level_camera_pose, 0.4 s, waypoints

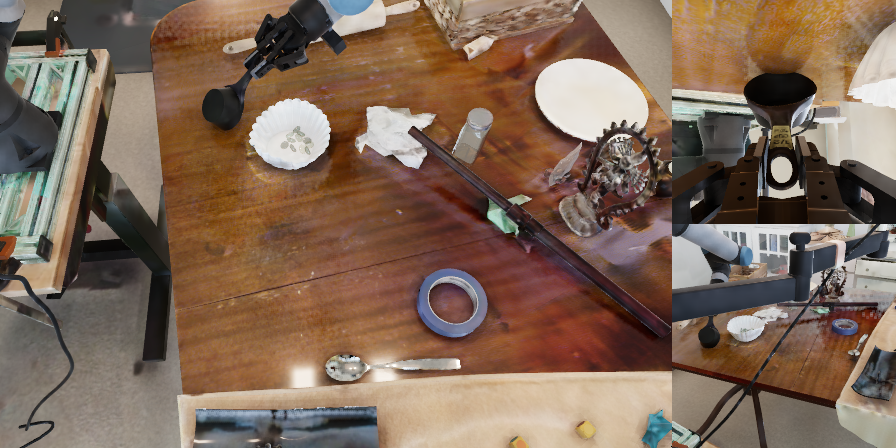R -148 636 666, -77 39 -51, 55 0 -83, 20. Camera 738, 0 89 46, 100 0 0
R463659417423539449555500417020

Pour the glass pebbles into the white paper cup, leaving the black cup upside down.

R467666419426547451555500417000
